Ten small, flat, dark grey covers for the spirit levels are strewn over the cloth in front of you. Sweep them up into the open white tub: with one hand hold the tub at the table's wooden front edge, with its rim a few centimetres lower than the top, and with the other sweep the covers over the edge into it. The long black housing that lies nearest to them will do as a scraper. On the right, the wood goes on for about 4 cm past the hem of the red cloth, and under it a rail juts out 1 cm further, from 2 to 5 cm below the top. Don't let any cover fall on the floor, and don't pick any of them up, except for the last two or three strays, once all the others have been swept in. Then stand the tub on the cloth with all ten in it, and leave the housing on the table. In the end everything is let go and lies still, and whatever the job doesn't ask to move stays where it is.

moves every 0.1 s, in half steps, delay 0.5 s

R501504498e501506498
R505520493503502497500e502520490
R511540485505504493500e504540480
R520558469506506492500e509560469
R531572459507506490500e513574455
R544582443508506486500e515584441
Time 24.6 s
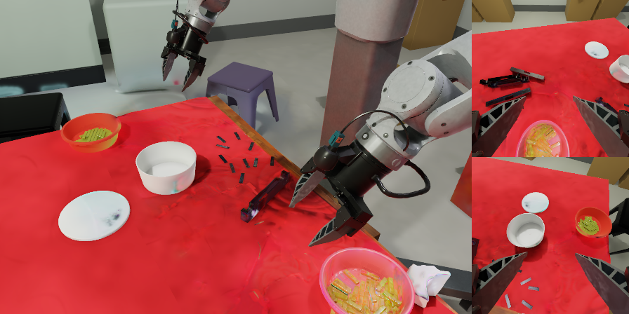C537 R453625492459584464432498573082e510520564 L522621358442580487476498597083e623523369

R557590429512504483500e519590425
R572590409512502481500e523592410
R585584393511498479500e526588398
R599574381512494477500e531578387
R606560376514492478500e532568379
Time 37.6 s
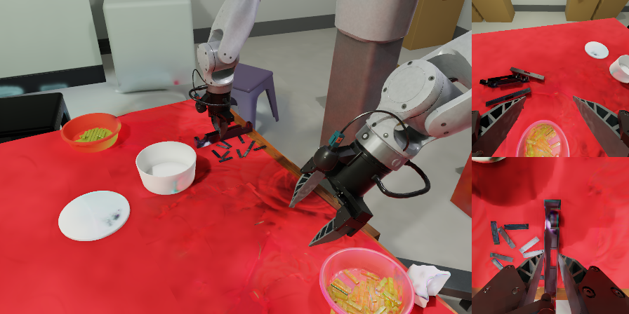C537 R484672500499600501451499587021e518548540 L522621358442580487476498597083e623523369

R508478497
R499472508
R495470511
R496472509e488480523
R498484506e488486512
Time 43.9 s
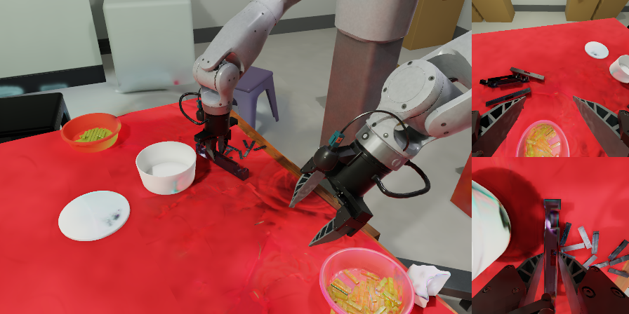C537 R483672472500600499569501572021e529559516 L522621358442580487476498597083e623523369

R492468494
R492466492
R492466492
R494466493
R493466495
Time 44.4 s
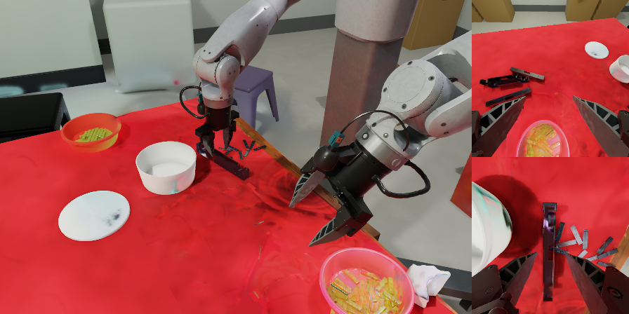C537 R484665474501600501569498572049e531559519 L522621358442580487476498597083e623523369

R493466495
R492466494
R492466492
R492478492
R494490493
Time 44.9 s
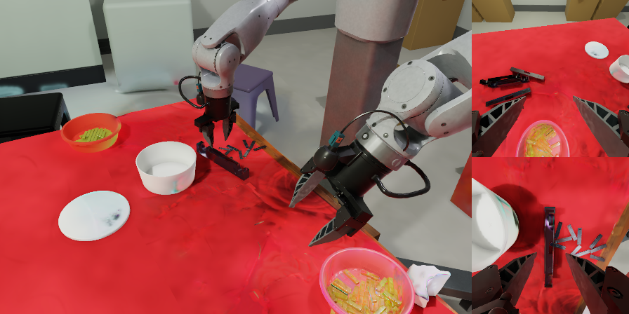C537 R484658474501600501569498572049e533559523 L522621358442580487476498597083e623523369

R495496496
R494496493
R494494493
R494494493
R495496496
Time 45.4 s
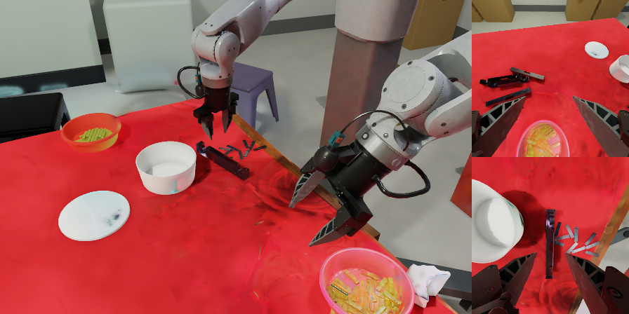C537 R484653474501600501569499572049e533558525 L522621358442580487476498597083e623523369

R496498498
hold
hold
R467504495501492509500e485498494
R400512490503474523500e450494479
R352512491507462534500e423488467
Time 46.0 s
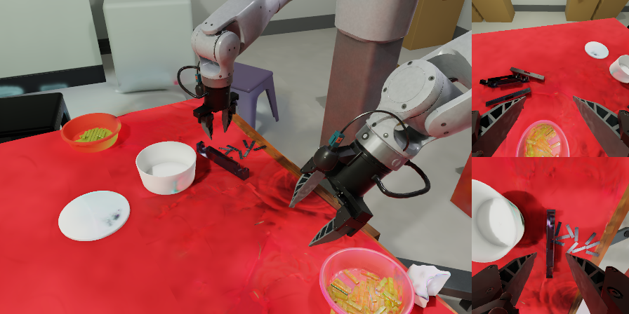C537 R483653473500600501569499572049e531558525 L522621358442580487476498597083e623523369

R368502493508468527500e432486471
R435496498503484512500e465492485
R484498502
R500502504
R504502502
R502502501
hold
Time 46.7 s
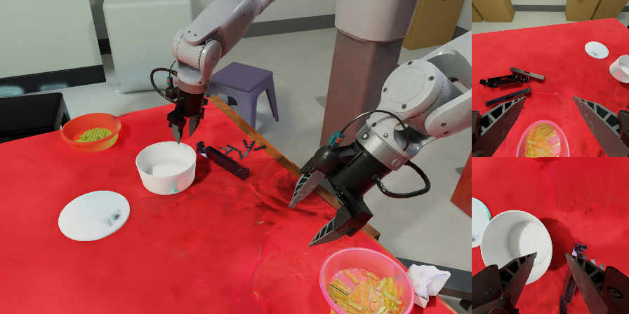C537 R458654471481598501551509585049e522557521 L522621358442580487476498597083e623523369

hold
L499508506e497506503
L497532523503502499500e491524511
L491566551508506497500e478548521
L481594583511512496500e462570534
L469612622513520495500e446584544
L455620661515528496500e428590556
L442614695513538495500e409588565
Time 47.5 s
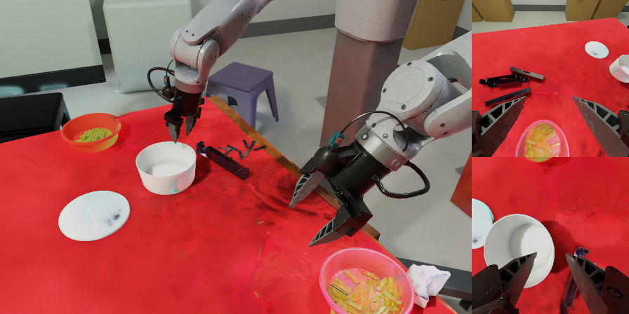C537 R458654471481598501551509586049e521556520 L522623360442581488476498597083e621527371

L433600722511548496500e392580573
L427576734507556499500e381566579
L429554731501560503500e376548581
L432532713496562505500e376530581
L438516685491562507500e383514580
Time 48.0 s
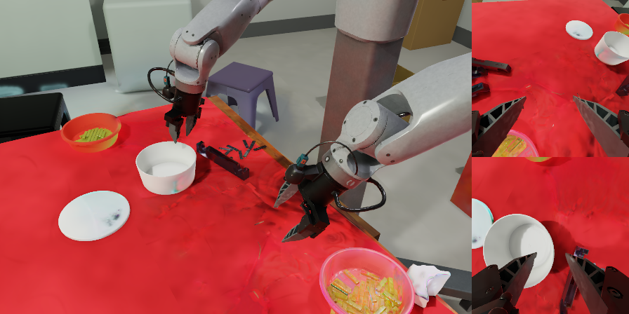C537 R459654471481598501551509586049e521556520 L514651393446584508497489599083e607544382

L442502649488558508500e396502575
L452494612485550509500e414494563
L461492575486536507500e438490547
L478494541491522505500e464492528
L489498515497508503500e484496511
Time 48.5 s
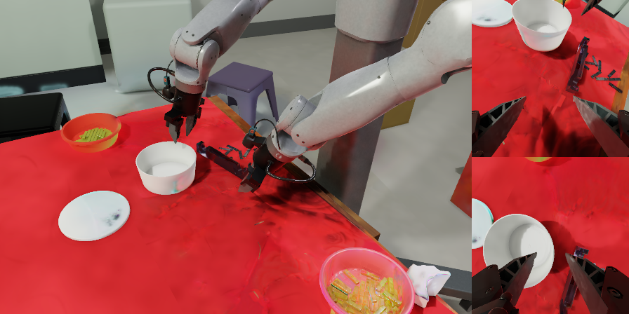C537 R459654471481598501551509586049e521556520 L501664443455584532543489590083e583556399

hold
hold
hold
hold
hold
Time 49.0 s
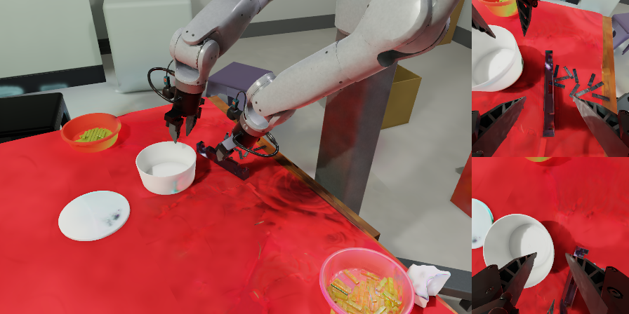C537 R459654471481598501551509586049e521556520 L492663465462585538570500571083e566555412

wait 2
R502506501500502500495 L501506498500500500495
R502512501500500500495 L501512498500500500495
R502514501500500500490 L503514499500500500490
R498512499500500500490 L502512501500500500490
R499510497500500500490 L504512502499500497490
R499508497500500500490 L506510502499500497490
R501508498500500500490 L504508502500502500490
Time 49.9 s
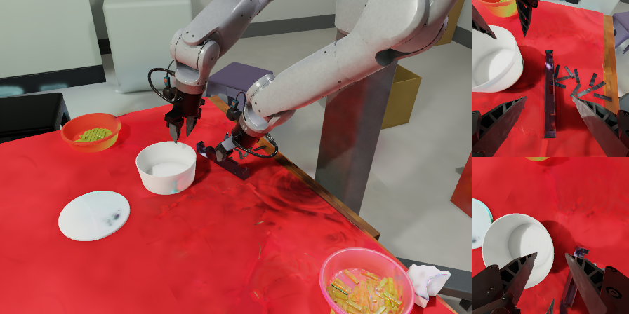C537 R459655471481598501551509586045e521556520 L491664464462585537570500571078e565555413

R500508500500500500490 L504510502500502500490
R500508500500500500490 L504510500500500500490
R498508499500502500490 L502508501500500500490
R498508499500500500490 L503510499500500500490
R498506499500500500492 L504510502501500498490
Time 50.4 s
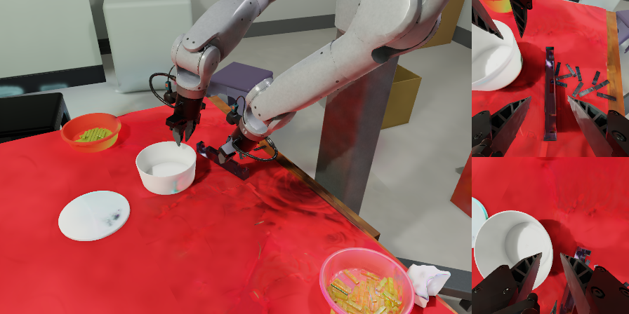C537 R459658471481598501551509586029e521556519 L491666464462585537570500571062e563554416

R498506499500500500494 L506510502501500498490
R499508497500500500495 L504510502500500500490
R500508500500500500495 L504510502500500500490
R500508500 L506510502499500497490
R504506502 L506506502499502497490
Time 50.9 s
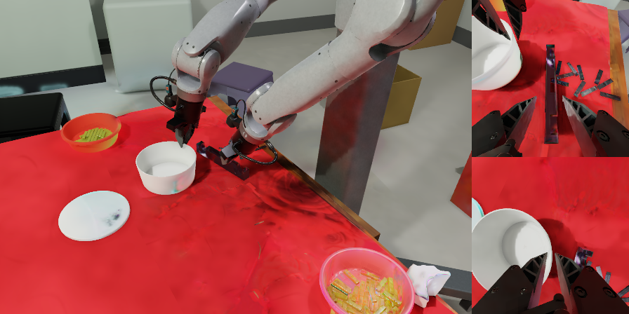C537 R459660471481598501551509586009e521557517 L492669464462585537570500571042e562554419

R504506502 L503502503500502500490
R505506504503500499505 L502500501500500500490
R505504504 L503500499500500500490
R507504505 L502500501500500500495
R507506505 L503502499500500500495
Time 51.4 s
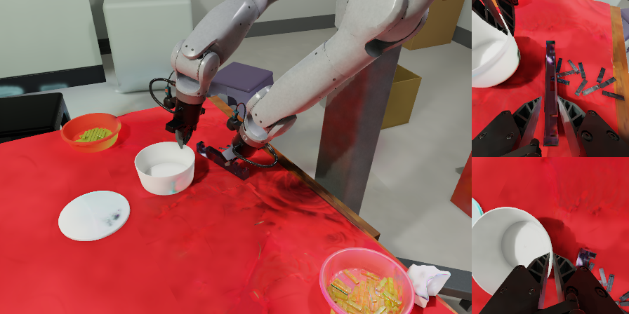C537 R458661471480598501551510586004e520556516 L492671464462585537570500572024e561554422

R507506505 L502502501500500500495
R507506505 L502500501500500500505
R507506505
R507506505
R507506505
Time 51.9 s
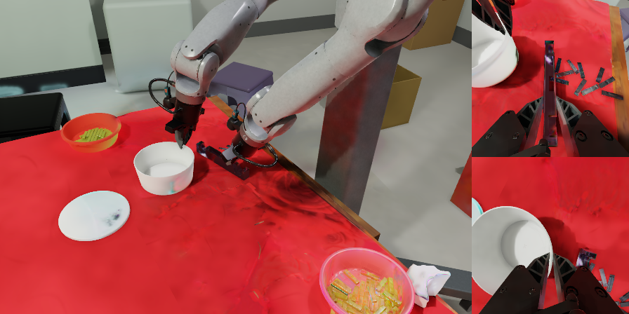C537 R458661471480598501550509586004e520556515 L492670464462585537570500571021e561554422

R507506505
R507506505
R507494505500502500490
R507482505
R505474504
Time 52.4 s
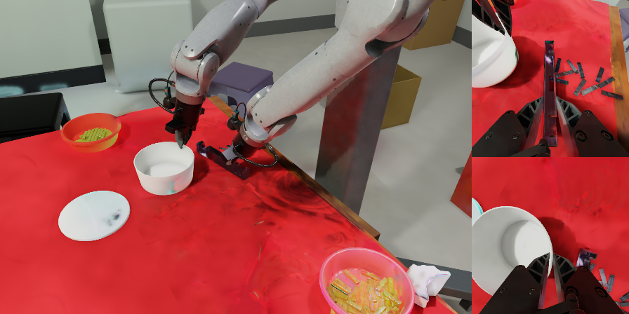C537 R458661471480598501550509586004e520556516 L492670464462585537570500571021e561554422

R497468503
R495468502
R497468503
R497480503
R497494503
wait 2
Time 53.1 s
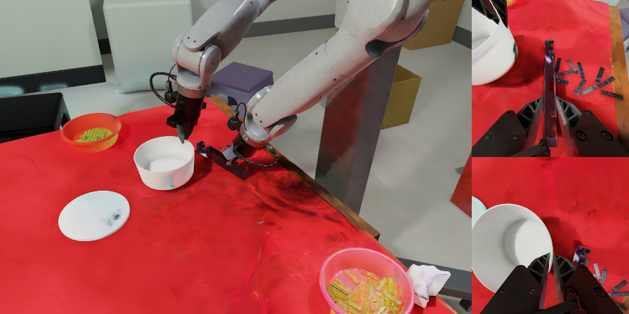C537 R460655471481598502551508586003e521557519 L492670464462585537570500571021e561554422

hold
hold
hold
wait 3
R503498508e503500508
R513494532498502499497e515498530
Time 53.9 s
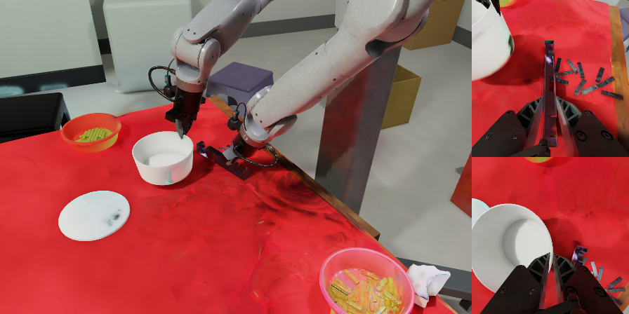C537 R459653471480598502551509586003e522556522 L492670464462585537570500571021e561554422

R524486560498504499497e531496559
R534478589499506497497e543488582
R538464599e548478597
R539450602501500503497e550468602
R537442592e547458599
R537442575502494501497e538456584
R529450554503492503497e527460564
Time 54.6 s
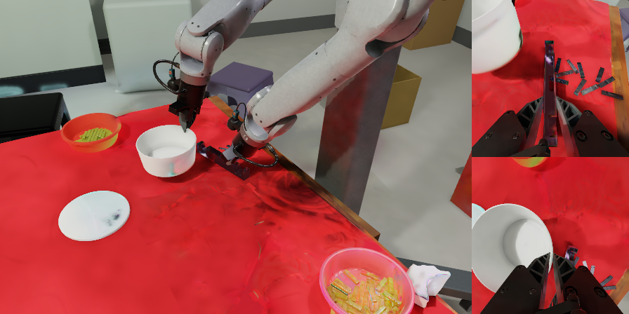C537 R463650481481598500554510584003e527555531 L492670464462585537570500571021e561554422

R521468531501494503497e518472540
R512486514e508488517
R503496503
hold
hold
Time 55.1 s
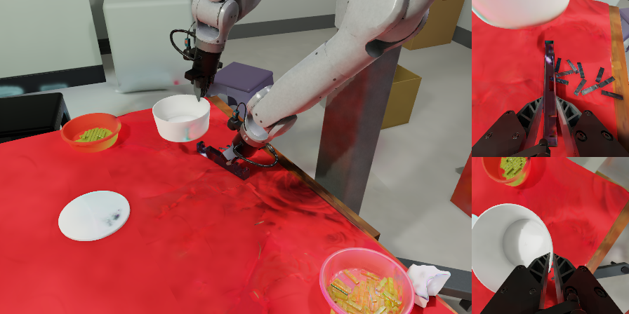C537 R471637500479598500552511585003e536548550 L492670464462585537570500571021e561554422

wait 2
R512506503e504500502
R541526516501500498497e519494511
R584550538502502494497e541484522
R628568557503504493497e560474532
R663574577506504492497e573460538
R690566590507502490497e580448543
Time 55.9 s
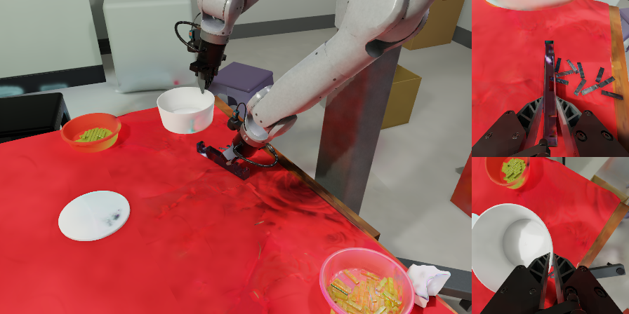C537 R473635502479598499551512585003e540544555 L492670464462585537570500571021e561554422

R703550596506500492497e580436543
R703530596506498492497e575428539
R692512589506496492497e564428534
R666496576503496493497e550432526
R631488559503498493497e537444520
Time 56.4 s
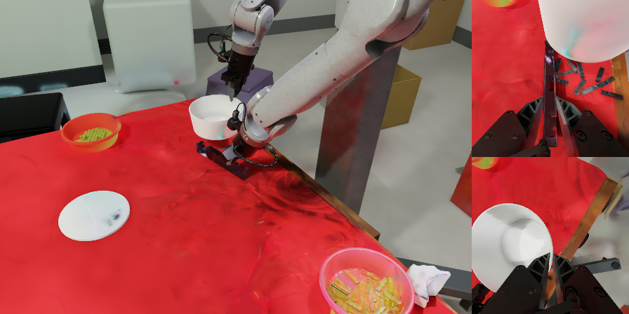C537 R501649515481598501553509584003e552537562 L492670464462585537570500571021e561554422

R583490540e521464511
R537494516e509484504
R509498504
hold
hold
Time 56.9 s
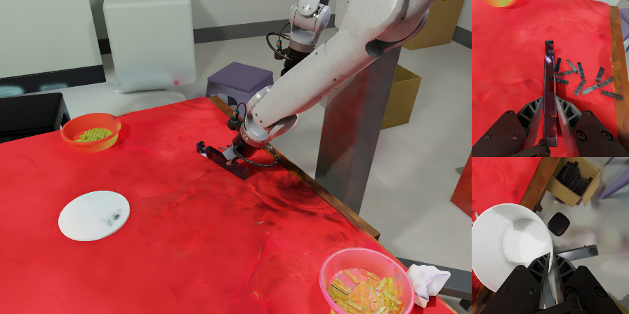C537 R542652534485599503552505585003e566523569 L492670464462585537570500571021e561554422

hold
R502506501e502504496
R504524506e505518489
R506548511504500500497e505536478
R507568509508502497497e506554466
R508582501506504496497e505568454
R510590491504502495497e502574444
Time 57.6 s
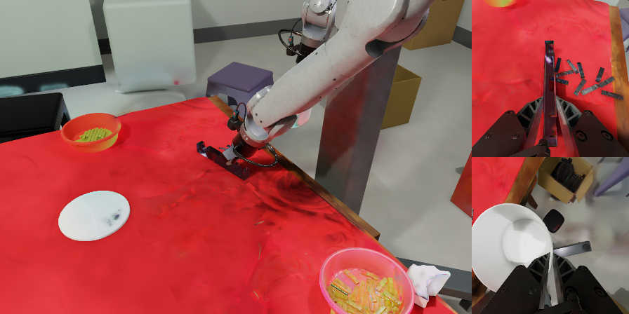C537 R546651536486599504552504585003e568521569 L492670464462585537570500571021e561554422

R513590480503500493497e496574437
R512586466501502492497e492572433
R509576458499500491497e486566435
R509562458499498491497e484554441
R505546463e486540452
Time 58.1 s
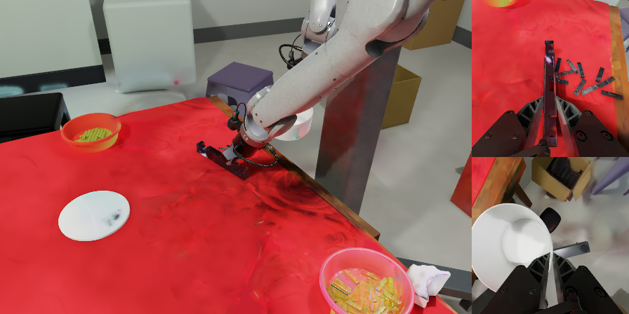C537 R549668538488599509552499585003e569532561 L492670464462585537570500571021e561554422

R500528474e489524469
R499512487e495512487
R499504497
hold
hold
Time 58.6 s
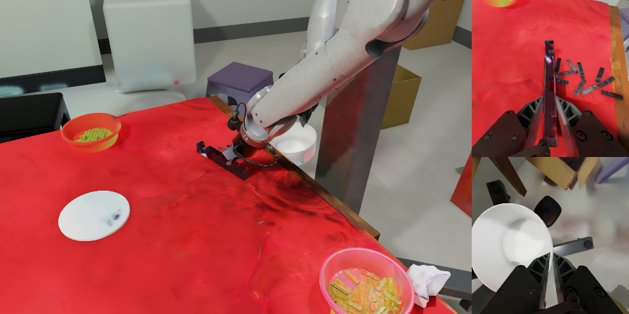C537 R553685531495599510552494585003e567545549 L492670464462585537570500571021e561554422

hold
hold
R469502482e485508494
R414502452e463522484
R392498438e456524481
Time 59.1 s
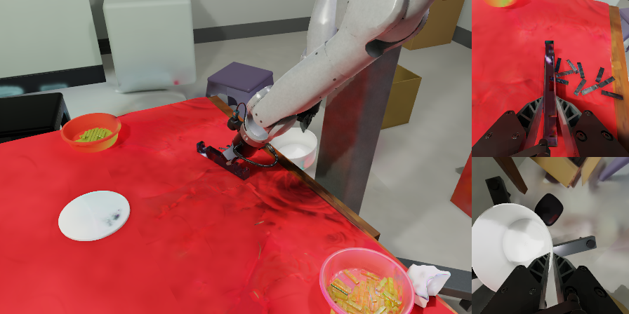C537 R553686529495599509552494585003e564548545 L492670464462585537570500571021e561554422

R424498459e472514488
R476498490
R498500504
R500500504
R500500504
R500500504
hold
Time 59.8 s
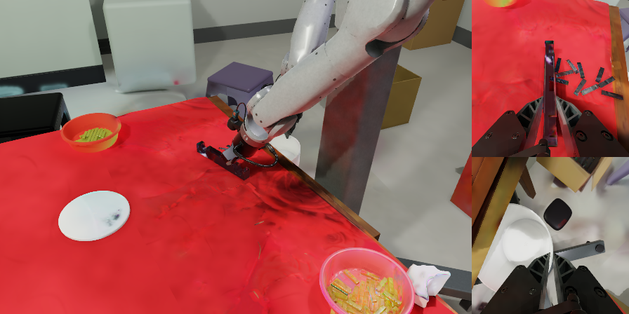C537 R538686520495599509552495585003e560551543 L492670464462585537570500571021e561554421

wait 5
L510502507500506500500
L520502513499510502500
L528502516499512502500
L530502515500512500500
L529502514498512499500
L530502515497514501500
L521502511499508502500
L518502508500508500500
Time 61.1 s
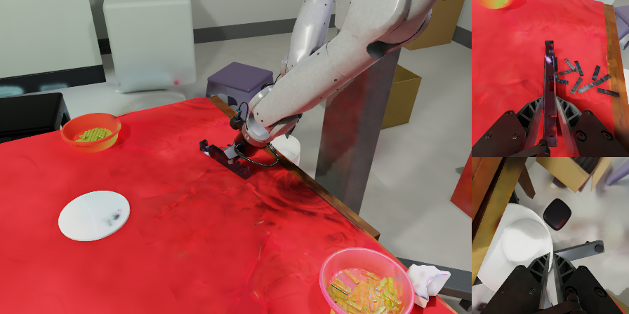C537 R538686521495599509552494585003e560551543 L495670466463584539574501568021e562554420

L522502509500510500500
L525502513500510500500
L521502511500508500500
L521502511500508500500
L520502509498508499500
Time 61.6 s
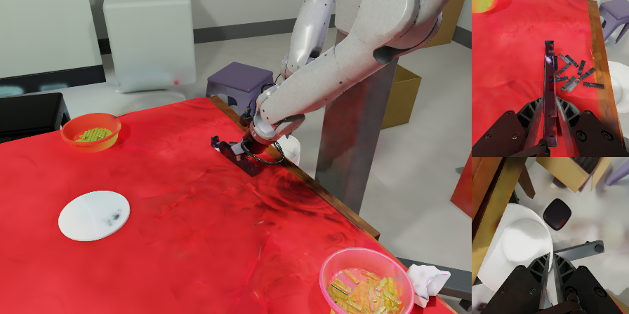C537 R538686521495599509552494585003e560551543 L500671469466585541579503561021e565555417

L518502508499508497500
L518502510501506498500
L515502506500506500500
L515502506
L511502505500504500500
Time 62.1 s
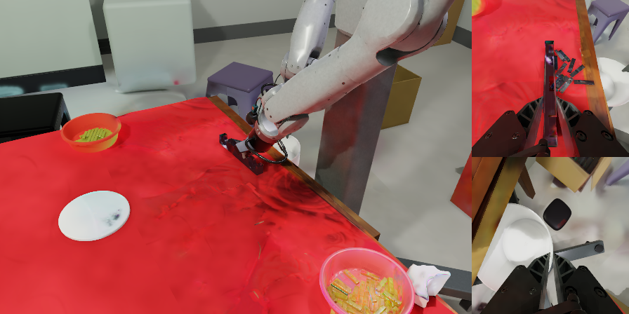C537 R538686521495599509552494585003e560551543 L504671471468585543583503555021e566556416

L511502505500504500500
L513502506501506498500
L513502506
L512502503498504499500
L512502503498506499500
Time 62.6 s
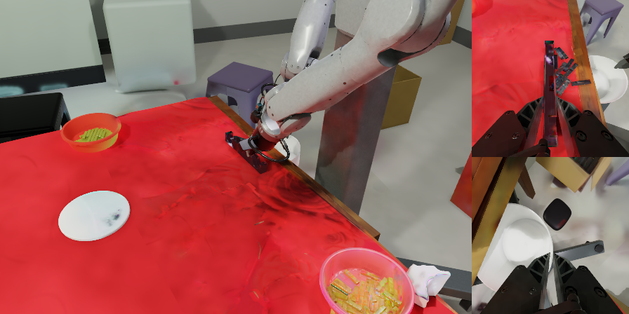C537 R538686521495599509552494585003e560551543 L507671473470585544586503552021e567556415

L513502506
L511502505500506500500
L511502505
L514502504500504500500
L510502502
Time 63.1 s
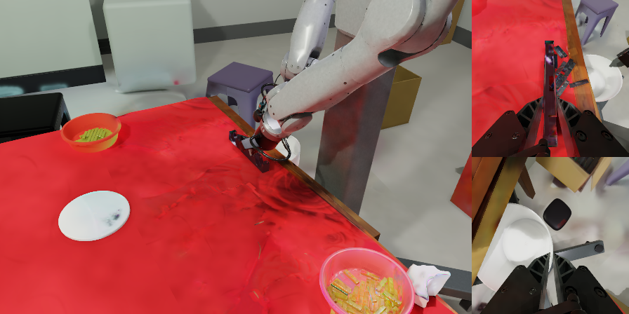C537 R538686521495599509552494585003e560551543 L509671474472585545588503548021e567556415

L506502501
L504502500
L504502500
L504502500
L504502500
